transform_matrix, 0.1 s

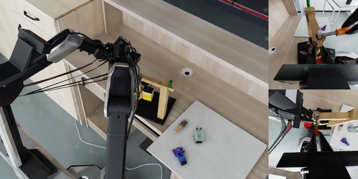R 426 -44 247, 56 14 -82, 25 -97 0, 9. L 484 -29 193, 3 -93 -36, -100 -4 1, 12. Camera -151 -547 1073, 50 43 -75, 65 -76 0
right matrix: 0.793 0.246 0.558 0.426 0.201 -0.969 0.142 -0.044 0.576 0.000 -0.818 0.247; gripper: 0.009
left matrix: 0.023 -0.999 0.029 0.484 -0.364 -0.035 -0.931 -0.029 0.931 0.011 -0.364 0.193; gripper: 0.012

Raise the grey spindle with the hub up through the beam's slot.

right matrix: 0.794 0.244 0.557 0.429 0.201 -0.970 0.140 -0.045 0.574 0.001 -0.819 0.244; gripper: 0.000
left matrix: 0.024 -0.999 0.029 0.483 -0.364 -0.036 -0.931 -0.029 0.931 0.011 -0.364 0.192; gripper: 0.000
